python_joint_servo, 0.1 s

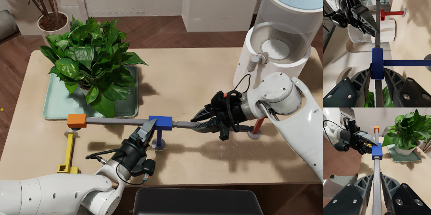R joints -50 -48 51 -90 17 25 71, 434 -49 184, 0 78 -63, 100 -1 -1, 16. L joints 33 -30 22 -114 20 34 41, 431 78 184, 86 -51 -1, 1 5 -100, 26. Camera -36 37 965, 56 2 -83, 3 -100 0
right.servo_j([-0.874, -0.838, 0.884, -1.577, 0.300, 0.443, 1.240])
right.gripper.move(0.016)
left.servo_j([0.575, -0.526, 0.388, -1.989, 0.344, 0.598, 0.724])
left.gripper.move(0.026)

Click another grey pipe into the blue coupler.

right.servo_j([-0.858, -0.836, 0.856, -1.586, 0.311, 0.450, 1.217])
right.gripper.move(0.000)
left.gripper.move(0.000)
